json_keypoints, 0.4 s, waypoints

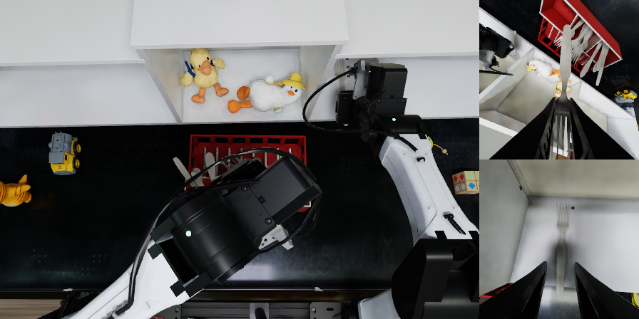R 488 -245 139, 63 3 -78, 4 -100 0, 36. L 266 2 320, 53 -3 -85, -47 82 -32, 19. Camera 147 -3 848, 27 2 -96, 0 -100 -2
{"right": {"points": [412.7, -248.3, 232.1, 486.8, -216.8, 138.7, 489.2, -273.2, 138.7]}, "left": {"points": [201.8, 5.4, 421.7, 256.8, 17.9, 314.0, 274.9, -14.2, 326.6]}}

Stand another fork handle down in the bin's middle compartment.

{"right": {"points": [412.8, -248.3, 232.1, 486.9, -216.4, 138.8, 489.3, -273.7, 138.8]}, "left": {"points": [217.9, -49.6, 315.0, 280.5, -5.8, 220.8, 290.4, -39.0, 218.4]}}
